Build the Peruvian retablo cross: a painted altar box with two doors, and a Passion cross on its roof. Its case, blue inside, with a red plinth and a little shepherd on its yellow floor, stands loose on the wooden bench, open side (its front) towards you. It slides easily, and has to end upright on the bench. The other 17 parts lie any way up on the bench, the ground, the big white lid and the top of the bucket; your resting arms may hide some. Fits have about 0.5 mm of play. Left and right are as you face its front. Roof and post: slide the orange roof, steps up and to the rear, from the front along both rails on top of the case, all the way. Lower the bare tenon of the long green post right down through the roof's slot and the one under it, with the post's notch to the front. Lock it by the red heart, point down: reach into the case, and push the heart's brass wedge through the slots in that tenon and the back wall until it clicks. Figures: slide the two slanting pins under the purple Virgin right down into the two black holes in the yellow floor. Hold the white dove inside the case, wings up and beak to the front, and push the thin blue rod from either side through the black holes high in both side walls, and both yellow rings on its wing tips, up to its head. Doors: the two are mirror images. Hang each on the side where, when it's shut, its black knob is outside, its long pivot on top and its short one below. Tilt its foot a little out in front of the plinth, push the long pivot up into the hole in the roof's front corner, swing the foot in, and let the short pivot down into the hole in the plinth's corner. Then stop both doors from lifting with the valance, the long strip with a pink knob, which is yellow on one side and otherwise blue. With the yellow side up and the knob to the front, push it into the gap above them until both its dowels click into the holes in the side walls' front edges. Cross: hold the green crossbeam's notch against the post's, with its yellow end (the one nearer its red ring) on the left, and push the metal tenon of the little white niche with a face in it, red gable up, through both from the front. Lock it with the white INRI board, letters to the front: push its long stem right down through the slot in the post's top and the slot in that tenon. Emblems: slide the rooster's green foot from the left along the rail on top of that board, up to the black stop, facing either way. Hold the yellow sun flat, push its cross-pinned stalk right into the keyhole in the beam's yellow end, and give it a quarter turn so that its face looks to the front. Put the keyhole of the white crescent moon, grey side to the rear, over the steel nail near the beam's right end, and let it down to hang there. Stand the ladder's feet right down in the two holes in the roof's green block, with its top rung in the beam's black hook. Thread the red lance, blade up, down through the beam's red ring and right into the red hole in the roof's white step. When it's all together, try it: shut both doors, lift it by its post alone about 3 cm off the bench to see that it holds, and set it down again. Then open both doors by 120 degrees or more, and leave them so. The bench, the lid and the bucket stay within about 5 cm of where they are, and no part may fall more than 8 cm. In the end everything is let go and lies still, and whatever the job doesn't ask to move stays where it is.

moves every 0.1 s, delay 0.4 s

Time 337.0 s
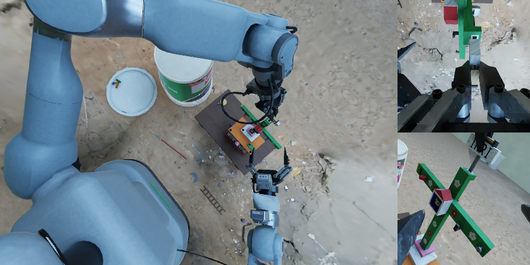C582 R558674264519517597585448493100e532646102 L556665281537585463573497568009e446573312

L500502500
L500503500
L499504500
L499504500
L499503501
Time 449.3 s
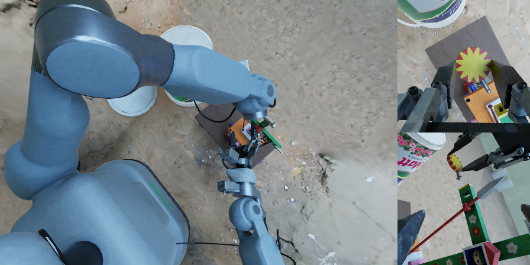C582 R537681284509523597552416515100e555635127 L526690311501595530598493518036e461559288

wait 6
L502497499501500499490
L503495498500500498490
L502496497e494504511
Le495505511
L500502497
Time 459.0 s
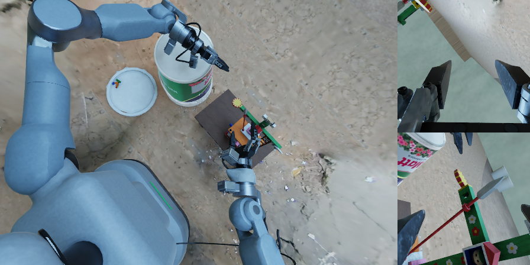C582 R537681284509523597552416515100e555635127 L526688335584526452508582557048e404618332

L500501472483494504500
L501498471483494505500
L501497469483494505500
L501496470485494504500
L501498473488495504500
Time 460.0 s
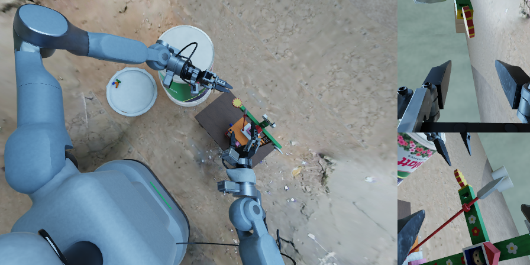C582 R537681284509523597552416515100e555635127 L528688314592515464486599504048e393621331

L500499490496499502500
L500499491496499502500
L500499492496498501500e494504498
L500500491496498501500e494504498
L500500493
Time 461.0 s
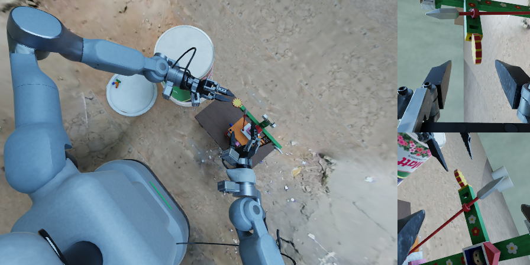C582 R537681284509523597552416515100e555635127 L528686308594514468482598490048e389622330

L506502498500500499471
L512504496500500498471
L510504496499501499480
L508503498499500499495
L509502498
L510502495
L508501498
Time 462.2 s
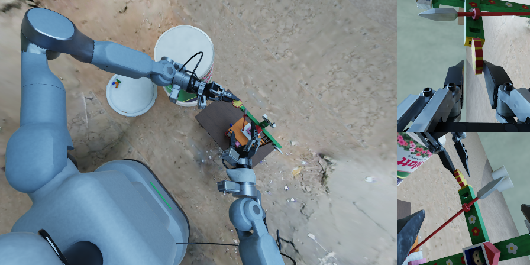C582 R537681284509523597552416515100e555635127 L535687305594511468484598489020e396624331

L502501499
hold
hold
hold
L501501500500500500495
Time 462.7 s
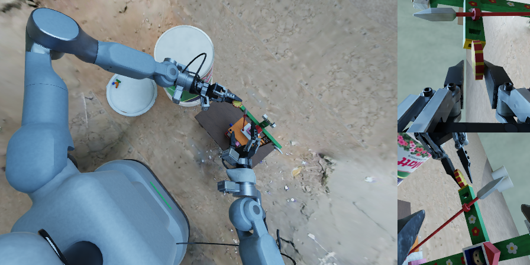C582 R537681284509523597552416515100e555635127 L537688304594512468484598489020e398625331

L500501500500500500495
L500500500500500500491
L500500500500500500492
L500500500500500500493
L500500500500500500495
L500500500500500500495
L500500500500500500495
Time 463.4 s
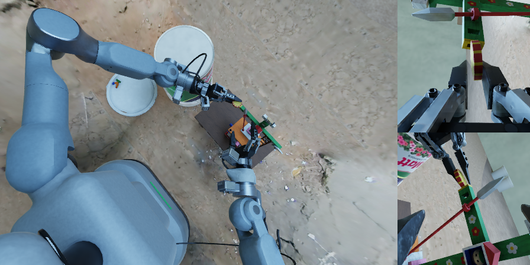C582 R537681284509523597552416515100e555635127 L537688304594512468484598489012e398625331

L500500500500500500495
L500500500500500500505
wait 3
L500501500495500505500
L501502499490499510500
L500501498489500512500
L498501497488501513500
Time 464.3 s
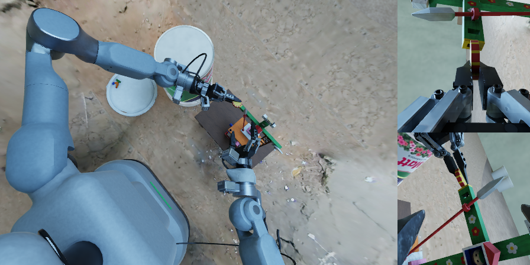C582 R537681284509523597552416515100e555635127 L537688304594512468484598489007e398624331

L498501498489501513500
L498501498489501513500
L498501498489501513500e496496499
L498501498489501513500e497498500
L498501499489500513500
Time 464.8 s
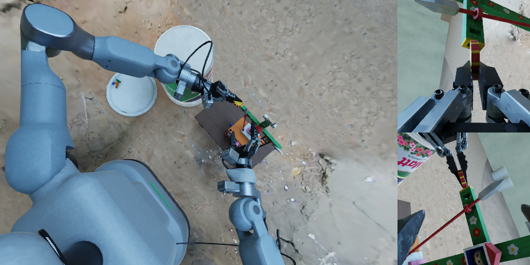C582 R537681284509523597552416515100e555635127 L538689305590526465463588469007e397621331

L498501499490500513500
L499500499490501512500
L499501500490501512500
L499502501490500513500
L500502501489500513500e508501501
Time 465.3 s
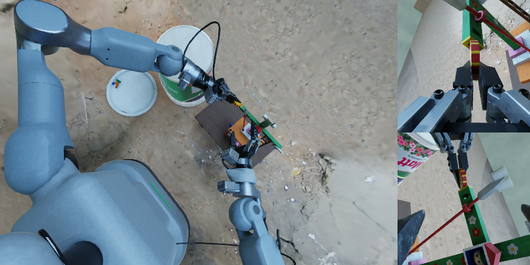C582 R537681284509523597552416515100e555635127 L538690304582539457443567452007e397618332

L499502501489500513500e509503501
L500501501489500513500
L500501500490500513500
L500501501490500513500
L499501501490500513500
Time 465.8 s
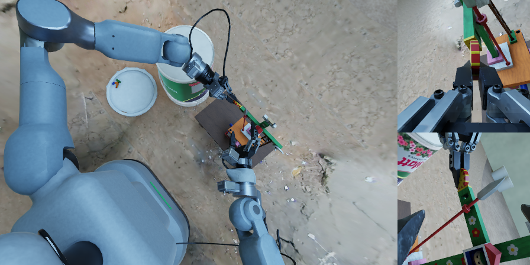C582 R537681284509523597552416515100e555635127 L537692303570548448429539441007e402616332

L500501501490500512500
L500501502494500507500e508506500
L501501503e502506500
hold
hold
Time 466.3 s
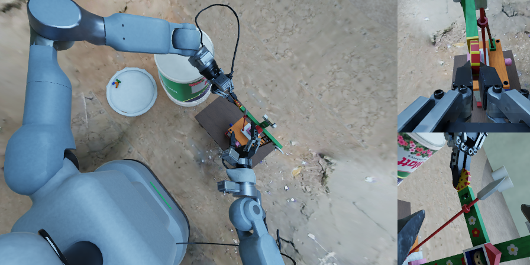C582 R537681284509523597552416515100e555635127 L536692302558552437423508436007e408616333

hold
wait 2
L500501501500500500540
L500500500500500500540
R497504496500501503500 L494495505500500500540
R495508493500503507500 L489490510500500500525
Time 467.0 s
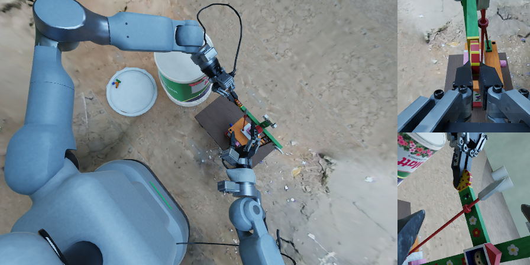C582 R537681284509523597552416515100e555635127 L536692303557552436423506436007e410617333

R492510491500503509500 L482483513498497498513
R491511491499503509500 L478479511496495496505
R492510491499503508500 L473478507494494495500
R493508492500502507500 L473476503492493495500
R494507494500502506500 L477480501493493496500
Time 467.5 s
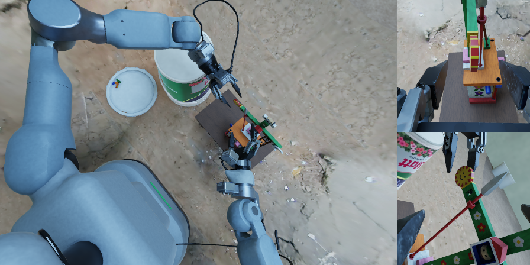C582 R536684282510524597559420513100e554636126 L532689307558551437424506435059e404616332

R494507494500502506500 L476482500493493495500e459506488
R493508493500502506500 L473480499492492495500e456507485
R494507494499502505500 L473484501492492496500
R494507494499502506500 L472486501491492496500
R495506493500502506500 L469488502490491496500
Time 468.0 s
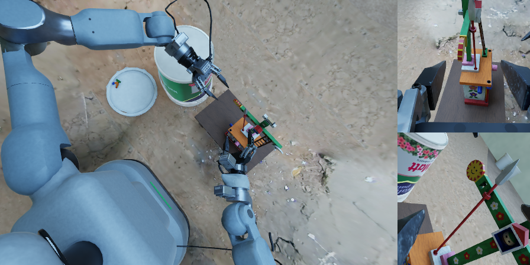C582 R534687278512525596568427511100e553637124 L520680311569540439433503426059e386616329

R495507493500502506500 L469492503492491497500
R494507494500502506500 L469498502492492498500
R494507494500502506500 L468500504491492498500
R494507494500502506500 L467504505491492498500
R494507494500502506500 L467508506491493499500
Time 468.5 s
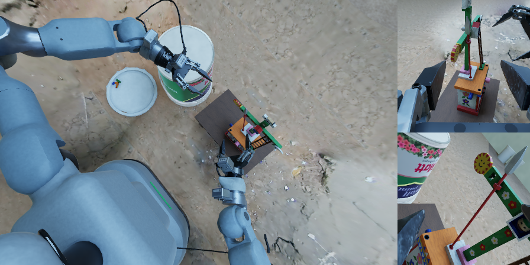C582 R532691275513527595575435509100e552638122 L504673314581526447446495416059e365617320

R494507494499502506500 L467512506491493500500
R494507493499502506500 L467514509492492501500
R496503496500501503500 L480510505495495501500
R496504496500501504500 L482512505496496501500
R495505495500502505500 L476515508495495500500
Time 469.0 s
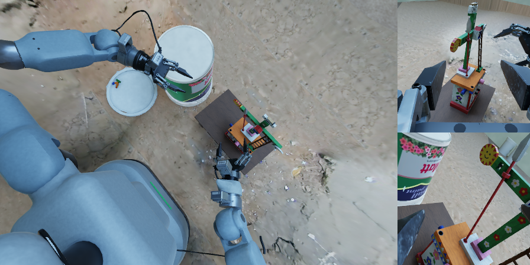C582 R530695272514529595582443505100e551639121 L488674317588515456458483411059e352616310

R494506494500502506500 L469522512493494502500
R495504496500501504500 L480515507496496502500
R496504496500501503500e496505496 L482515507497496502500e501494500
R495505495500502505500e495505495 L478519509495495502500e503494502
R494506494500502506500 L473526510495495503500
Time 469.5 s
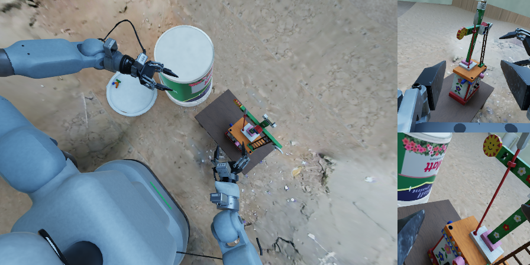C582 R529697270515531594586450503100e550640120 L475680322592512463467473409059e347615305

R496503496500501504500 L483517506497497502500
R497504496500501504500 L484519506497497502500
R496505495500502505500 L480522508496496502500
R495507494500503505500 L474529509495495504500
R495504496500501504500 L484519506497497503500
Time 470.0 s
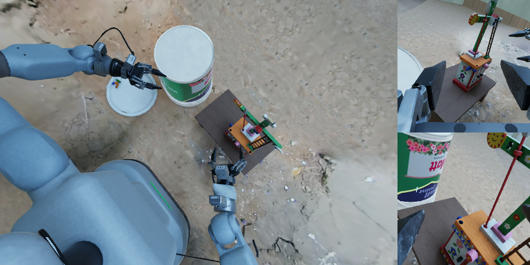C582 R527700267515532594590456501100e548641118 L463689326594513470475466409059e347613305

R495504496499501504500 L485519505498498503500
R496505495500502505500 L482523508497497503500
R494506494500502506500 L476530510496496504500
R496505496499501504500 L484520506497497503500
R497504496500501503500 L484521505498497503500
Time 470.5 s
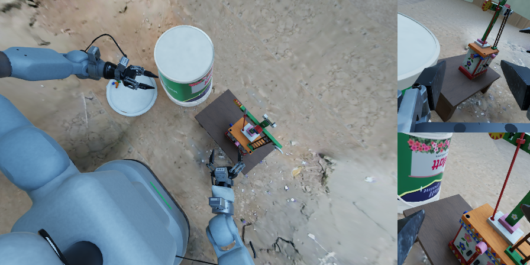C582 R525703265515534593593464498100e547642117 L454699331596515475483459410059e349613307

R496505495500502505500 L481524508497496503500
R495508493499502506500 L477531508496497505500
R496504496500501504500 L484521505498498504500
R496504496500501504500 L485521505499498504500
R495506495500502505500 L481525508498497504500
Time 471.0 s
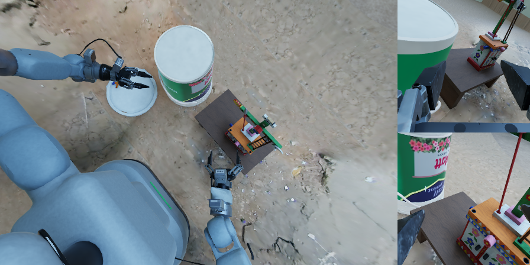C582 R524706263515535592596472495100e546642116 L444711335597518481491453412059e353615311

R495507494500502505500 L477531508497497506500
R496505496499502504500 L484522505498498504500
R498505495499502504500 L485521505498498504500
R496505495500502505500 L482526507498497505500
R495507494500502505500 L477530508498496506500
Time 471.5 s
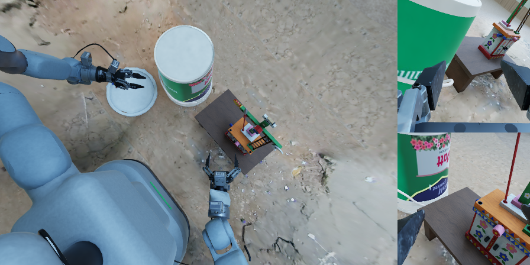C582 R522708260515536592598479492100e546642115 L435723339596524486500449414059e359619316

R496505495500501503500 L484521504498498505500e503511501
R497505495499501504500 L484521504498498505500e501511499
R497506495499502505500 L482523512499496505500
R495506494500502506500 L479530509498496506500
R496505496500501504500 L487520506499498504500
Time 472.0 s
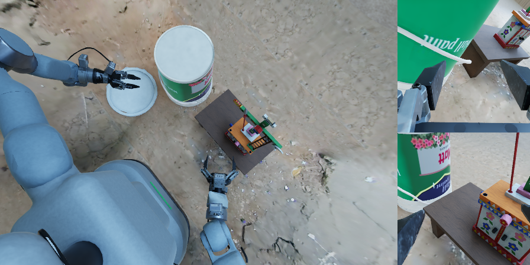C582 R520711258515538591598486489100e545643114 L426734342594531489508446416059e364625319

R496506496500501504500 L485521503498498505500
R496507495500502505500 L481525508498496507500e499512497
R495508493499502505500 L478530507498496508500e498515496
R496505495499501504500 L486517508500497504500
R497505496500502504500 L486519507499497505500
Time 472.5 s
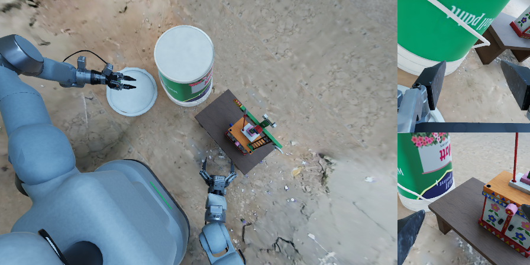C582 R519713256515539591599494486100e544643114 L418744348592538495518445418059e366631319

R495505495500502505500 L482525510498496508500
R495508494499502506500 L479529510498496509500
R497505496500501504500 L485518505499497506500
R497505495500501503500 L484519505500497507500e495504496
R496507494499502505500 L479524508499495510500e495504496
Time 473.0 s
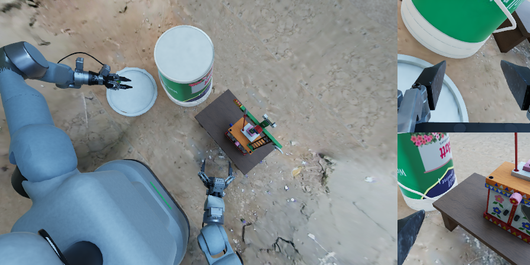C582 R517716253515541590598502483100e544643113 L409756352587549499530446422059e366636318

R495509493499502506500 L477524513500494510500
R494508493500502506500e495503495 L477524511500494511500
R495510492499503507500e494503495 L476526509499493513500
R496508494499503506500 L482520505499495510500
R496507493500502506500 L481517507499494512500
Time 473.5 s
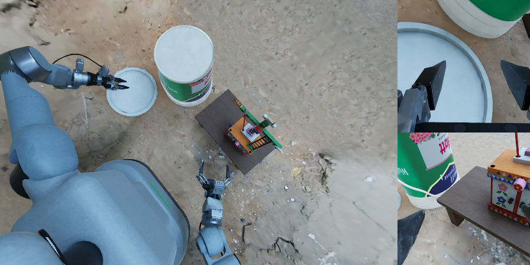C582 R515719251514542590597510480100e543643112 L398768356578562505544450425059e367639317

R494509492500503508500 L475521508499493516500
R497508494499502505500 L487510505500495509500
R497503498 L488508503500495509500
L481512505501494513500
L489507504501496509500
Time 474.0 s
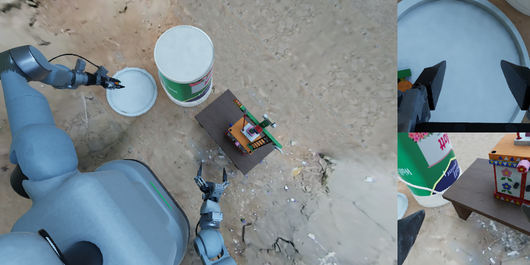C582 R513723247513545589594522475100e541644111 L385779361559580513564464432059e367638318

L492505501500496508500e494491498
L488506503500495510500
L491504504501495509500
L498503501501497505500
L499502501501498504500
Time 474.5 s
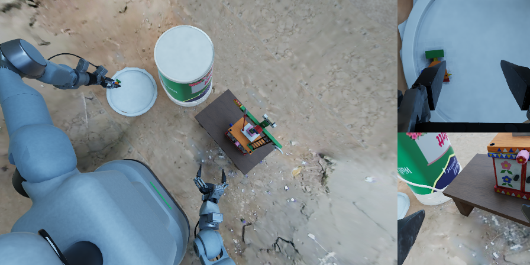C582 R513724247513545588594523475100e541644110 L377784363542589518575478437059e366633318

L495502502500497505500
L496501502500497505500
L496501502501498504500
L497502501501498504500
L496502501501498505500
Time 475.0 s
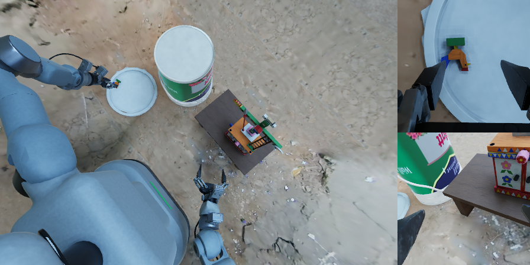C582 R513724247513545588594523475100e541644110 L372785365529593521581488442059e364630318

L499501501500498503500
hold
hold
hold
hold
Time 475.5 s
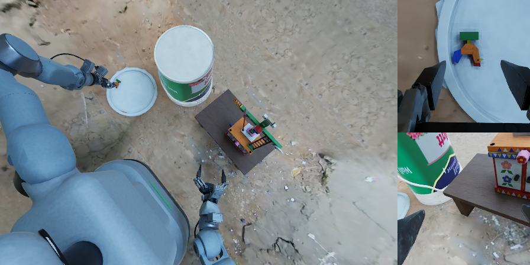C582 R512724247513545588594523475100e541644110 L369786365520595523583496445059e364629318

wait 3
L504508508500501500475
L507515515500502500476
L506513512501502500483
L502511510501501501495
L501513509
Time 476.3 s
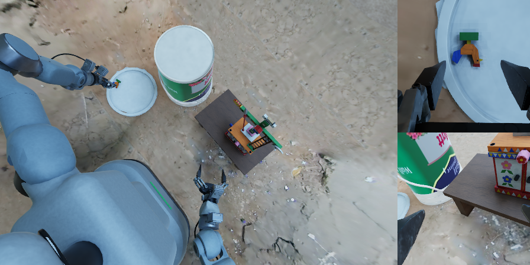C582 R512724247513545588594523475100e541644110 L370787367520595523584496445052e365630318

L505513507
L502511505
L500509504
L501508502
L502507502
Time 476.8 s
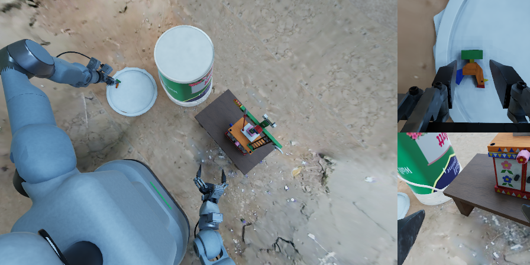C582 R512724247513545588594523475100e541644110 L373794372520595523583496444035e370638320

L501505501
L502506500
L501507501
L502507500
L501504500
